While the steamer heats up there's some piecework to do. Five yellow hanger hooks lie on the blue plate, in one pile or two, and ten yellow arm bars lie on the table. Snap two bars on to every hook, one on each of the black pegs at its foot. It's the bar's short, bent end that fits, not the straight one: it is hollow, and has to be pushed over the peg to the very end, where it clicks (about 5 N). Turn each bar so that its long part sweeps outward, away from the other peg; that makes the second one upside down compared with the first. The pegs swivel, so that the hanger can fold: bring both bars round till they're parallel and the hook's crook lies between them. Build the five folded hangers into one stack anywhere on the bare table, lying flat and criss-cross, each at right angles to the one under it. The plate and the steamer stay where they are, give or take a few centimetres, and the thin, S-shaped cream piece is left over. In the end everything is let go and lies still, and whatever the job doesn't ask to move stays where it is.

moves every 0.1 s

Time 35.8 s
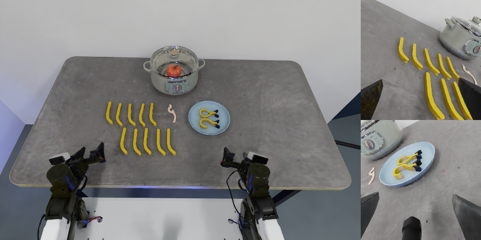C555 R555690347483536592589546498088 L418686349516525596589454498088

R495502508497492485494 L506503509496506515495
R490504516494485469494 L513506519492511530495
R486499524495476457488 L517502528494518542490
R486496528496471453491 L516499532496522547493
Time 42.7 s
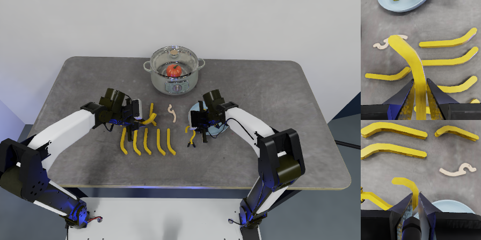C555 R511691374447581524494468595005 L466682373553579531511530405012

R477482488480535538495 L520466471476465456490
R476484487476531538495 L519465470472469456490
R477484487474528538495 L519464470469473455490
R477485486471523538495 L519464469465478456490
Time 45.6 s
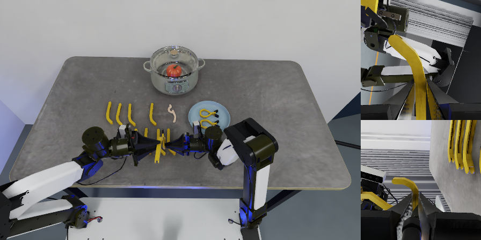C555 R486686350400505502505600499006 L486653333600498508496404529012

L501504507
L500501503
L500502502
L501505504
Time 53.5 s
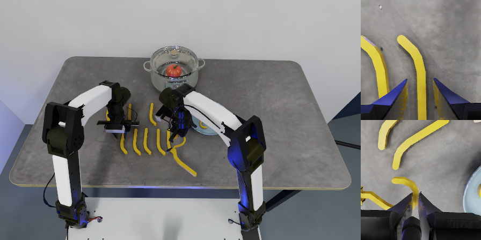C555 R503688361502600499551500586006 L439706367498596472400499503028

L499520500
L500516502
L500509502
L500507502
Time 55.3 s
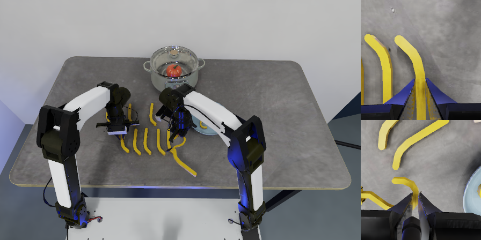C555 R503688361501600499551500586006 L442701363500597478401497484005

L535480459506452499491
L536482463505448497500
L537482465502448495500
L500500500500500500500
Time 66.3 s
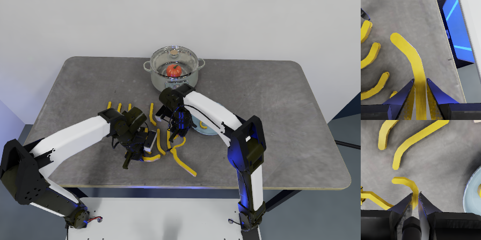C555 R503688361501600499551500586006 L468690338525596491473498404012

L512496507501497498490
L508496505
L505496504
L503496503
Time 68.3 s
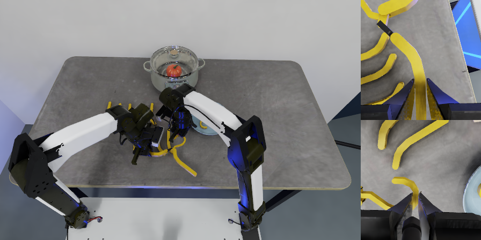C555 R504688361502600499551500586006 L474689342528596494474502403012

L506500504
L507500504
L509500505
L510500506
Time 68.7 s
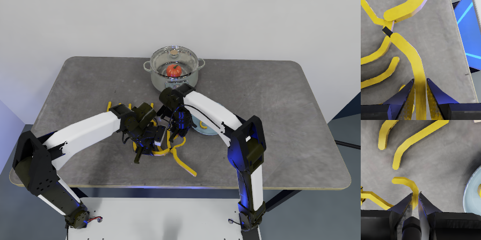C555 R503688361501600499551500586006 L476689343528596494474501403012

L511500507
L511500507
L511500506
R497500499 L511499506
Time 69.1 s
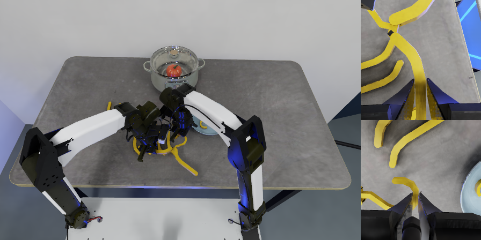C555 R505688362504600500551498586006 L479690345527596493474500403012

R496500498 L509499505
R495500497498500503495 L508499505
R495500497498500503495 L505499503501500497490
R495500497498500503495 L503499502501500497490
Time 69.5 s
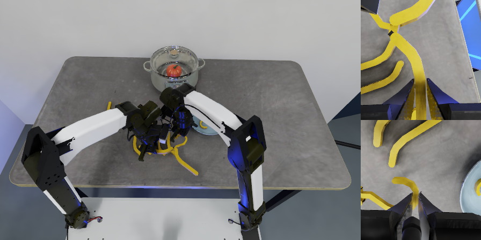C555 R505688362503600500551498586006 L479690345526596493474500403012

R495500497 L504500502501500497490
R496500498 L505500503501500497490
R497500499 L506500503501500497490
R498500499 L506500503501500497490
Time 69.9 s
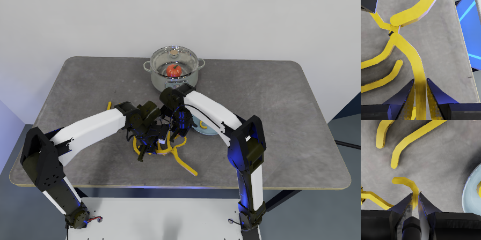C555 R504689361502600499551499586006 L479690345526596493474500403012

R498500499 L506500503502500497490
L506500504502500497490
L506499504
L504500502
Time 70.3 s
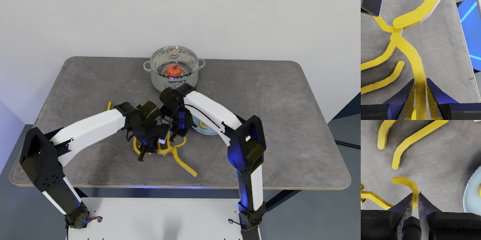C555 R504689361501600499551500586005 L479690345528596494474501403012

L503500502
L503499502
L503499502
L502499502
L502499501
L502499501
L502499501
L502499501
L502499501
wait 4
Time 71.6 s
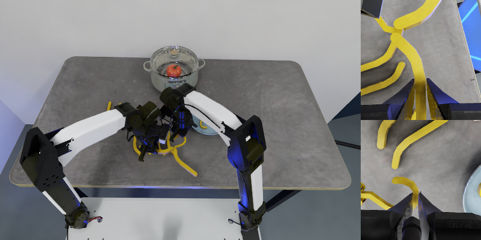C555 R504689361502600499551500586005 L479690345528596494474501403012

L501500501500500499514
L501500501500500499513
L500500500500500500510
R501500502 L496501497
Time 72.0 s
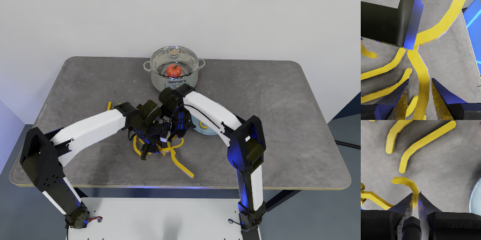C555 R501689360497600497551504586005 L482689347533594496474505404024

R509500505502500495495 L490504495497500505500
R510500505502501495495 L490504495497500505500
R510501505502500495495 L486492493498496501515
R509501504502500495495 L483478494500492496515
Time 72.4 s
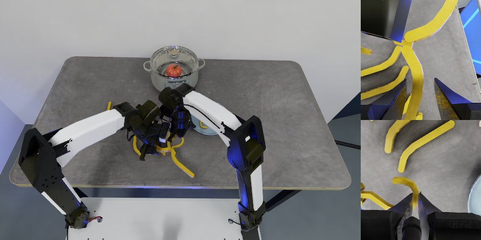C555 R502688360499600498551503586005 L480687346533594496476505403034

R510501497502513497495 L485476491502480482540
R511500489501525498495 L488483486503470471539
R512499483501536499495 L493496486501469465538
R512498482501541500495 L497502490501471462519
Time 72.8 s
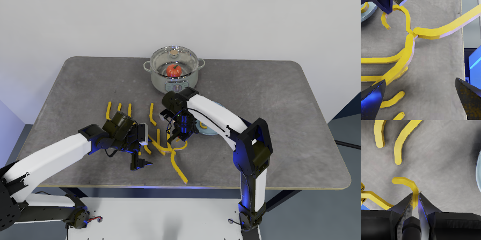C555 R507688355501600498575501567005 L475683340561578515512510401084

R511499484501538500495 L499511493499477464508
R509499487501534500495 L501512495499481465500
R504499493501520500495 L511505503500488476500
R501499498501509500495 L520496509501493486500
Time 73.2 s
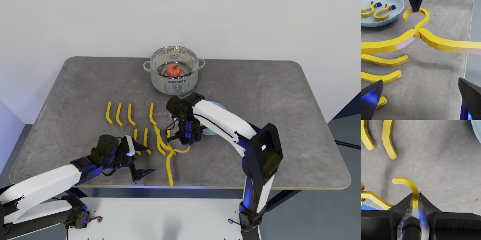C555 R509688351501600497592500538006 L476689338579554529534499406088

R500500501501503500495 L515492509502497494500
L504497505502497498500
L499498503
L499499503
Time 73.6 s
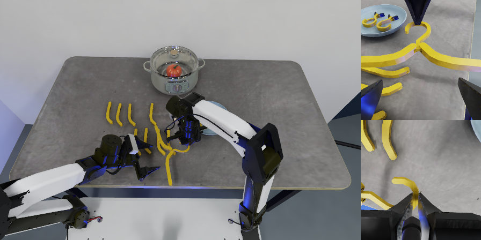C555 R509688351501600498593500537006 L479687339581550531536499407088

L498500502
L498501502
hold
hold
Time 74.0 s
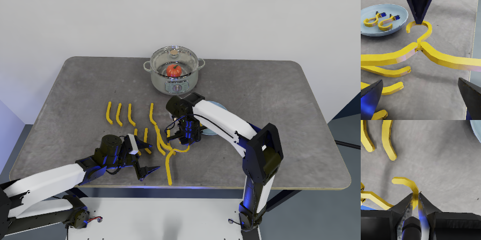C555 R509688351501600498593500536006 L479688340581550532537500407088

hold
hold
L510500504499501500500
L521500508497501500500
L527498511
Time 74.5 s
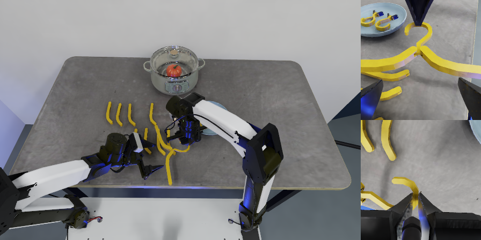C555 R510688351501600499593499536006 L483688341580551530536498407088

L528497512
L528497513
R498500498 L530496513
R495499497499499503495 L531494513
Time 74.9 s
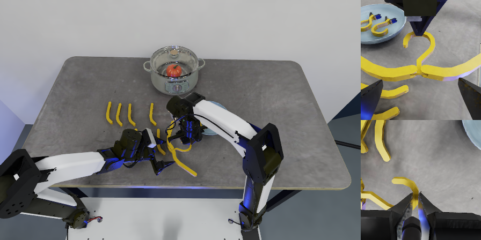C555 R511688352504600500593497536006 L492689345579553530537497407088

R494499497499499503495 L531494512502500497500
R495500498 L523495510502500498490
L516496507501500499490
R501500502 L508497504501500499490
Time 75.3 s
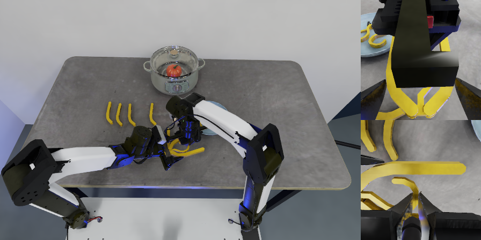C555 R509688351500600498593501536006 L500688348580551530536498407078

R503500502 L504498502500500499495
R503500502 L502499501
R503500502 L502499501
R503500502 L502499501
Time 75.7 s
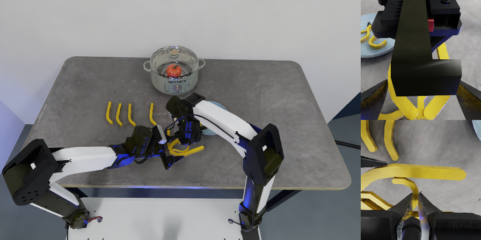C555 R509688351500600498593501537006 L501688348580551530537498407075

R503500501 L502499501
R503500501
hold
hold
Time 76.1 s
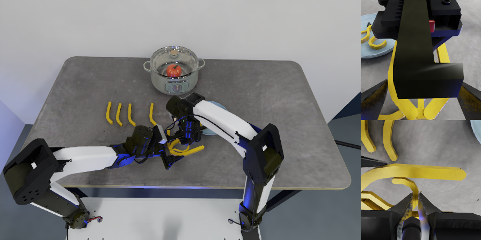C555 R509688351500600499593500537006 L501688349580551530537498407075

hold
L500499500500501500513
L500499500500501500513
L500501499500500500508
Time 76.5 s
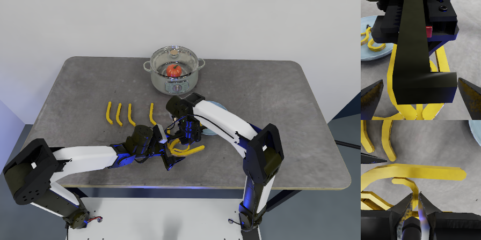C555 R509688351501600499593500537006 L502687349581550530536497407087

L499502499
L499502500
L498502500
R518505504499497500495 L480503495501500502500
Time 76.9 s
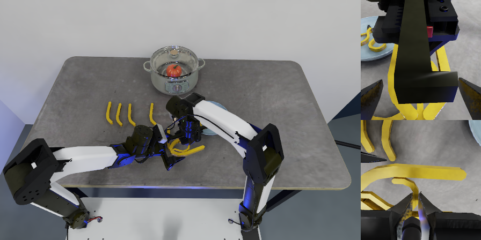C555 R510688351501600499593500538006 L501688348581550530536498407088

R536510508499493500495 L462503489502501503500
R548522506500483500495 L459506508513508516491
R548531502501474501495 L466510528524514528491
R543536500501472501495 L473515541528522537485
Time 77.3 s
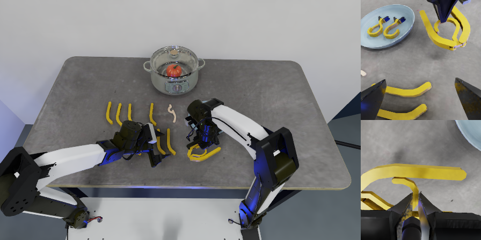C555 R526696351502600496586500552006 L489688352574558533529516406080

R538536502502473502495 L477518543527526541489
R521532503502482502495 L478518544524531541485
R507529504502491502495 L478518543521534541489
R498520505502497502495 L478518543516538540485
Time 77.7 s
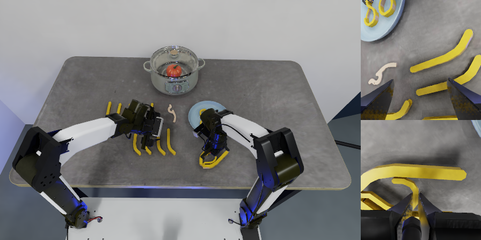C555 R537709351503600497572500570006 L481694373548581532471549418058

R497513503 L478518541512540540490
R496506503 L477518540506543538485
R497505501 L477518539502545536490
R498503501 L476518537497547533485
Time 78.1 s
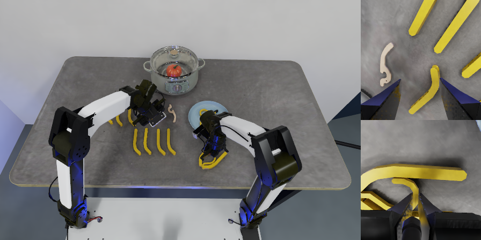C555 R537712351502600498571500570006 L476698390526593525423535447042

R498502501 L476518535493548532490
R497502500500499501514 L479516527490543526489
R498502500500500501513 L480515519488538522493
R498487502500498501511 L486511504490523513500
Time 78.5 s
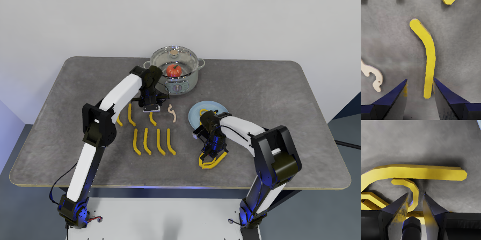C555 R537712352502600499571500570016 L471702406505599513400506494027

R498470504500495501500 L489509491492510507500
R495468519500476501500 L494504491495503503500
R494476530499458501500 L497503495497501502500
R493485537499447500500 L498503495497501502500
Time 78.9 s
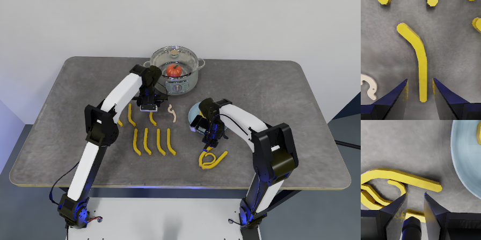C555 R535702359501600500551500586018 L468703405501600508400501502027

R493487538499443500500 L497506494497501502500
R493490538499442500500 L497505495
R494491538498443500500 L499501498
R494495538498443500500 L501497501
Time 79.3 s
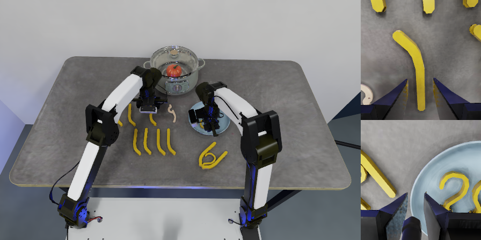C555 R531698377501600500476500597018 L467705404499600505400499503027

R494499537498442500500 L500497501
R494504536498442500500
R493506536498442500500
R493508537498443500500
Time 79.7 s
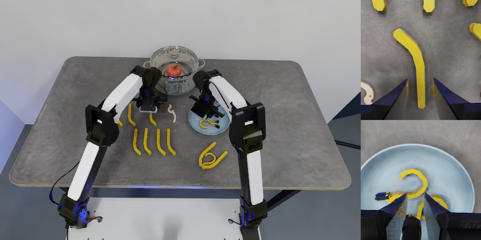C555 R528699393501600501418500558018 L467704404499600506400499503027

R493509536498443500500
R495509529497449500500
R496508522497456499500
R498505508496474499500
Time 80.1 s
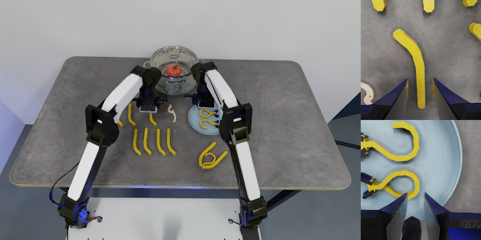C555 R526702406500600502400500504018 L467704404499600506400499503027

R500504498496489499500
R501502494497497500500
R501502496
R501502497
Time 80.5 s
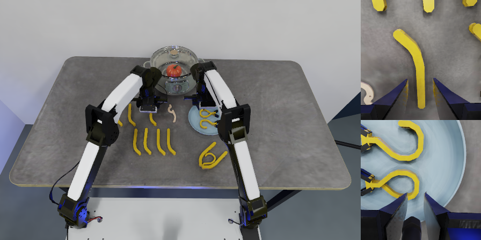C555 R526702406500600500400500498018 L467704404499600506400499503027

R501500498
R500500498
R500500498
hold
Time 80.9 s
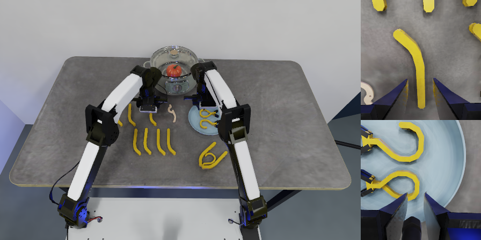C555 R526702405500600499400500498018 L467704404499600506400499503027

hold
hold
R499511500 L500511499496499500500
R499521501 L500522499492499500500
R498521502 L501526497492500500500
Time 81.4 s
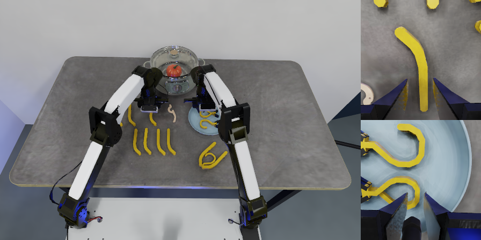C555 R527707405501600497400501498018 L468708404499600502400499503027

R498513503 L498523495494500500500
R498506503 L500511499
R499503502 L502505501
L502501501
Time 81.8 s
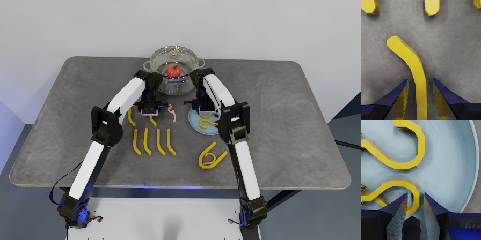C555 R526711405500600498400500498018 L467713403498600498400498503027

hold
R499499501
hold
hold
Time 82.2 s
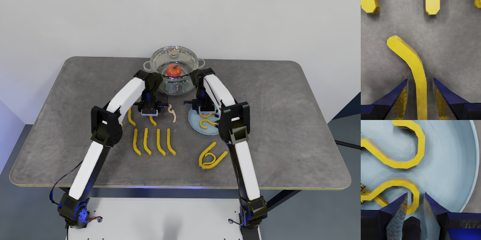C555 R526710405500600499400500498018 L468713403499600498400499503027

hold
hold
hold
R500499500
R500498500
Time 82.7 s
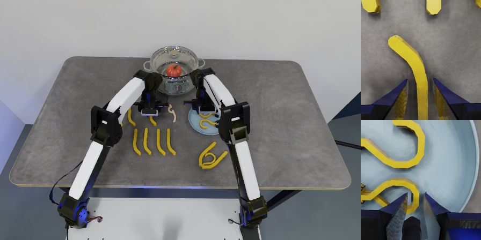C555 R526710405500600499400500498018 L468713403499600498400499502027

R500498500499500500481 L500500500500500500474
R500498500499500500481 L500500500500500500474
R500500499499500499493 L500500500500500501487
R500503498499500499495 L500500500500500501489
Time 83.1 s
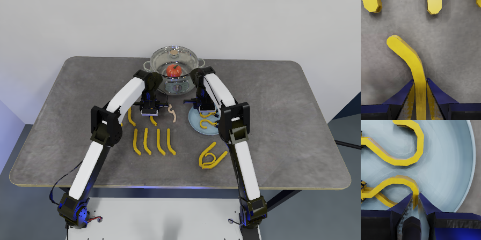C555 R526709406500600499400500498005 L468713404500600499400500502012

R501503499499500499495 L499500500500500501489
R501502500500500500495 L498503499499500501489
R500488499500501500495 L500482496504493498490
R499473499 L502460493509487495490
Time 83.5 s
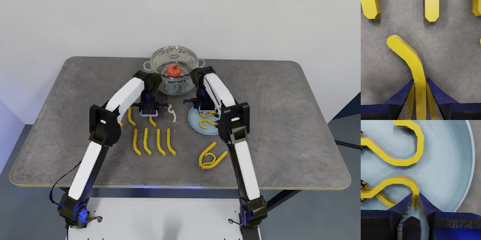C555 R526707406500600499400500498005 L467711401500600499400500498012

R495467491503517507495 L506452489513470485490
R490471482504533513495 L510459483512456478490
R483476482506544520495 L514472478506449471490
R480480486507548523495 L515475478502448468490
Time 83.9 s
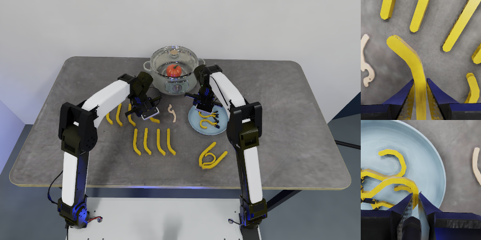C555 R523697398486599506408485536005 L468698392519597514416523450012

R478486485503549526495 L516471479498449465490
R477486485500549528495 L516468479495450463490
R476485484496547531495 L516468477491453461490
R476483483494546533495 L515467476488455460490
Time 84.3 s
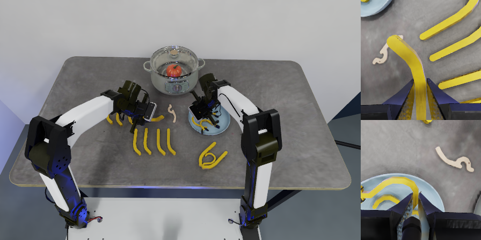C555 R517694389463591519453464581005 L471689381544586526474540412012

R476482482490543535495 L516466475483459458490
R476481483487541537495 L516464474480461456490
R475482482483538539495 L515463473475466455490
R475482481480535539495 L514461473473469455490
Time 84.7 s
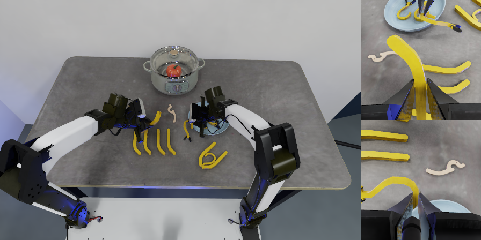C555 R510691380440575528514475596005 L475680370567566532534511407012

R475482481477531540495 L515460471469474455490
R476483480475528540495 L514460470466478455490
R476485479471523539495 L513459468463484457490
R476485479469519539495 L512458467461488458490
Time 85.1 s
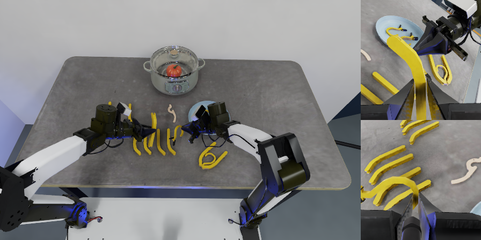C555 R502690371421553529548525585005 L478670357586541530549449429012

R477485479467514537495 L512458466458493461490
R478485478465511536495 L511458465457497463490
R478486477463506533495 L510459464456503466490
R479487476462503531495 L509459463456506469490
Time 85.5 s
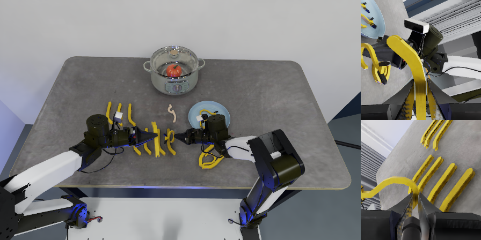C555 R494689361407530521537577552005 L482660344597516518520405476012

R480486476462499527495 L508459462455511474490
R481486475462496525495 L507459462455514477490
R484486478466493520495 L505475476468512484490
R487487480471492516495 L503490489481508490490
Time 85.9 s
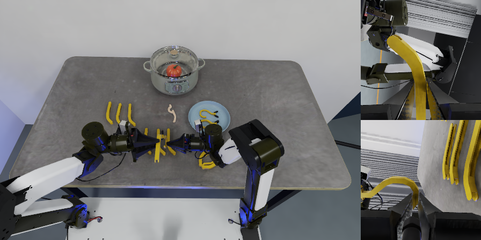C555 R488689353401513508514598512005 L485652333600498502498403522012

R493487489485495510495 L501498499493503495490
R498489496496498505495 L500497500500501497490
R500491499502500502495 L499494500503501497490
R500493499503500502495 L499494499504501497490
